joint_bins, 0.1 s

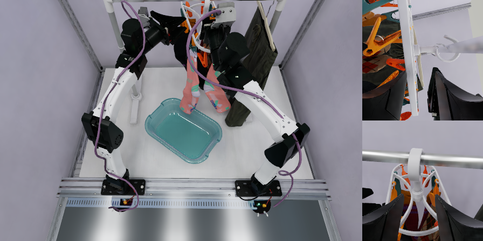R joints 37 96 107 12 27 -12, 450 -69 541, 93 14 33, 15 -99 1, 43. L joints -20 107 116 1 25 -86, 477 27 504, 70 -70 15, -21 1 98, 42. Camera -184 7 962, 49 3 -87, 1 -100 -3

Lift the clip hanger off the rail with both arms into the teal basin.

126 135 138 124 126 129 124 127 133 136 124 127 129 123
